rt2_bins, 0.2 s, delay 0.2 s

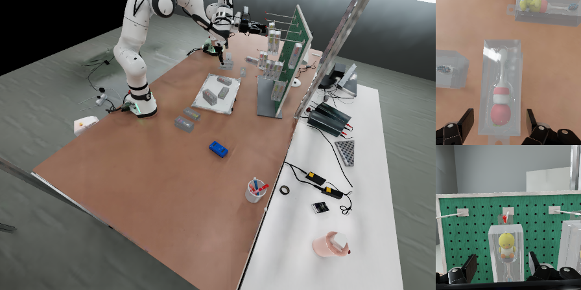R 540 144 444, 94 33 -2, 33 -94 1, 72. L 184 290 56, 29 17 -94, 49 -87 -1, 71. Camera 851 -1152 876, -24 55 -80, 88 47 6

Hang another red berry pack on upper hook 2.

0 128 128 128 128 128 128 50 128 128 128 128 128 128 238
